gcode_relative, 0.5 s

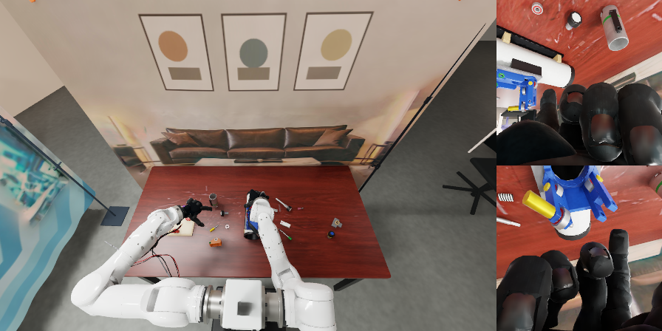R 483 11 259, -7 69 -72, -78 41 47, 35, tips -56 -133 167, -29 -172 163, -30 -151 102, -14 -149 95, -3 -130 70. L 411 253 245, -14 -40 -91, 94 -34 0, 73, tips -57 112 204, -35 196 198, -1 133 118, 2 131 100, 14 126 83. Camera -71 -30 1282, 63 4 -77, 4 -100 -2

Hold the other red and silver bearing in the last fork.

T1 G91 G1 X-10.4 Y51.7 Z-17.4 A-10.5 B-3.3 C10.7 S37.5
T2 G91 G1 X0.0 Y0.0 Z0.0 A0.0 B0.0 C0.0 S75.4
